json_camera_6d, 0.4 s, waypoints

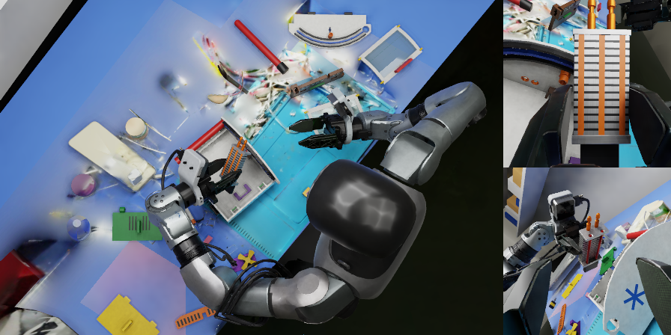R 97 -66 1083, -98 13 -18, -22 -50 84, 61. L -43 1 1087, 77 -46 45, 64 53 -55, 38. Camera 1206, 0 -18 -98
{"right": {"position": [0.097, -0.066, 1.083], "rotation": [-0.024, -0.858, -0.513, -0.219, -0.496, 0.840], "gripper": 0.061}, "left": {"position": [-0.043, 0.001, 1.087], "rotation": [-0.018, -0.710, -0.703, 0.641, 0.532, -0.553], "gripper": 0.038}}

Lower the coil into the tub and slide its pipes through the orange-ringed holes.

{"right": {"position": [0.097, -0.066, 1.083], "rotation": [-0.024, -0.858, -0.513, -0.220, -0.496, 0.840], "gripper": 0.061}, "left": {"position": [-0.090, -0.004, 1.123], "rotation": [0.422, -0.691, -0.588, 0.694, 0.663, -0.281], "gripper": 0.000}}
